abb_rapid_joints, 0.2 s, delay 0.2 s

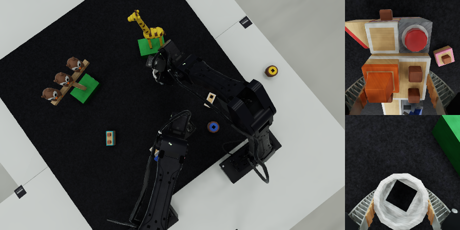R joints 11 130 93 -26 -16 -25, 512 -135 42, 38 35 -86, 63 -78 -4, 57. L joints -48 112 88 -65 -1 34, 245 -15 96, 2 1 -100, -99 -12 -2, 63. Camera 294 -49 833, 5 -3 -100, -57 -82 0
T_ROB_R: MoveAbsJ [10.6,129.9,92.6,-25.6,-15.9,-25.3], vmax, fine, tool0;
T_ROB_R: g_MoveTo 57.0;
T_ROB_L: MoveAbsJ [-48.5,112.3,88.4,-65.0,-1.1,33.8], vmax, fine, tool0;
T_ROB_L: g_MoveTo 62.9;

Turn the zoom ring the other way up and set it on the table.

T_ROB_R: g_MoveTo 35.0;
T_ROB_L: MoveAbsJ [-48.6,111.6,86.4,-62.8,-1.4,33.6], vmax, fine, tool0;
T_ROB_L: g_MoveTo 42.1;
